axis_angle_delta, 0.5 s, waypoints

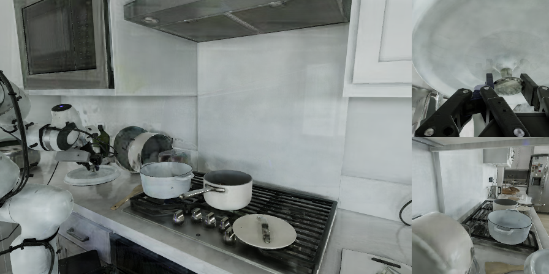R 223 392 152, 32 42 -85, -80 60 -1, 36. Camera 72 -816 489, 53 83 -17, 84 -54 0

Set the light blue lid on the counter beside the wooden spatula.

position: 2.0 2.1 -7.4; rotation: 0.36 0.00 -0.93 1.8; gripper: 0.0
